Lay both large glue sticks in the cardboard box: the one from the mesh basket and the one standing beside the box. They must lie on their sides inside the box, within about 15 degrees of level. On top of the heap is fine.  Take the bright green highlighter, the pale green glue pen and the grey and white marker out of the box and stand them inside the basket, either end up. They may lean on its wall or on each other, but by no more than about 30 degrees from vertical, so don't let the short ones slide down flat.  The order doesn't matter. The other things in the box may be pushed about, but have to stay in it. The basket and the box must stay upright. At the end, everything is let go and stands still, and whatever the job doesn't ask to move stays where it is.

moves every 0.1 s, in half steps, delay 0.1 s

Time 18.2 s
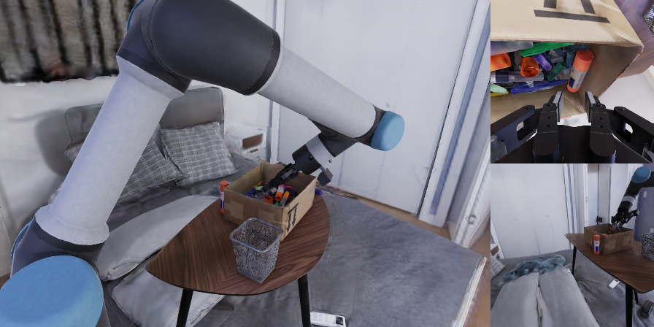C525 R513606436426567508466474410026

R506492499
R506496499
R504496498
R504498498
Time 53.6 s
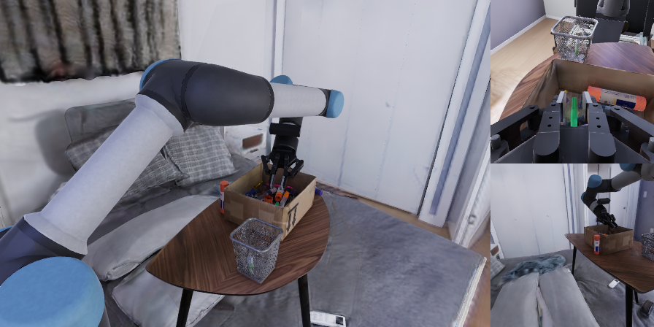C525 R521607440476557422405500530022

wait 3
R497506490
R494512481
R493518473
R495524477
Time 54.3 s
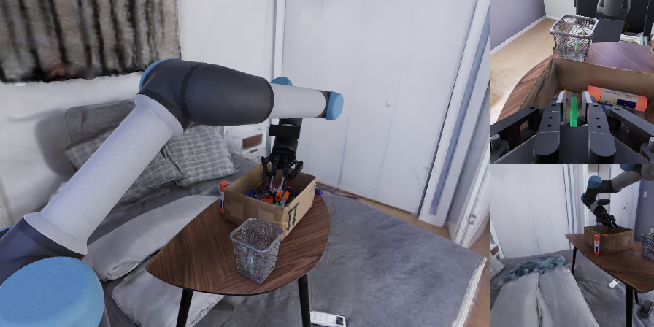C525 R521608440476557422405500530022

R497532480
R499536487
R501540491
R502542494
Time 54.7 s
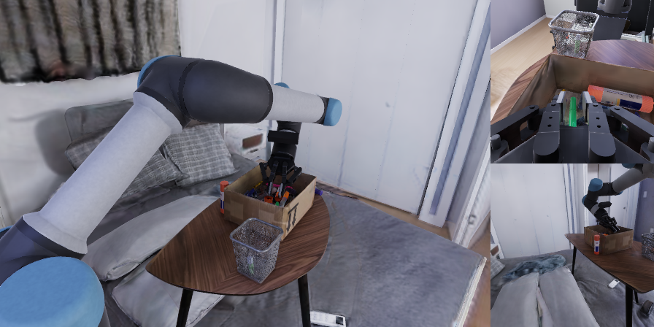C525 R520612438476557422404500530022

R503542495
R503546495
R503548495
R503548495
